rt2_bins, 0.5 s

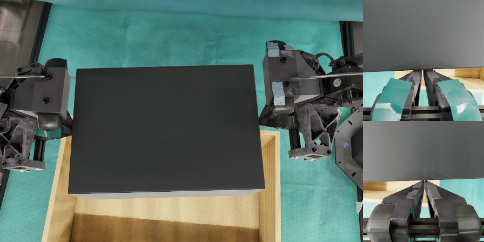R -44 -125 313, -5 49 -87, 100 8 -1, 0. L -79 188 300, 3 -46 -89, -100 -9 1, 0. Camera -217 -2 830, 30 2 -95, 8 -100 1

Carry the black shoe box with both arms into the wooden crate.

0 80 127 114 127 129 115 255 92 123 114 128 128 116 255
